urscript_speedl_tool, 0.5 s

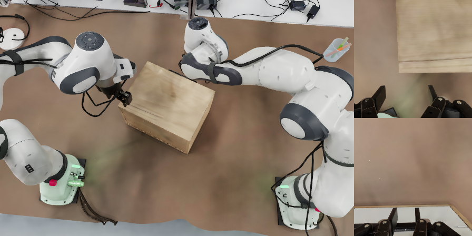R 80 1010 630, 2 100 1, 89 -1 -46, 32. L -223 871 440, 0 100 1, 90 0 -45, 70. Camera 1164, 1 92 39, 100 -1 0

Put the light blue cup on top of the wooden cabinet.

speedl(in_tool([0.166, 0.055, -0.050, 0.01, 0.00, 0.14]), a=5) # right
rq_move(161) # right
speedl(in_tool([0.000, 0.000, 0.000, 0.00, 0.00, 0.00]), a=5) # left
rq_move(51) # left
